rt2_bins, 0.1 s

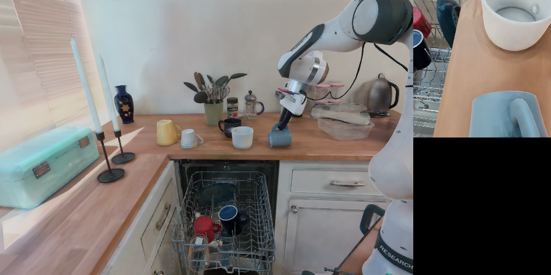R 539 -259 100, 20 28 -94, 79 -61 -1, 20. Camera -39 591 473, 75 -54 -39, -61 -79 -6

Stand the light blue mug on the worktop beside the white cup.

0 127 128 128 143 117 127 192
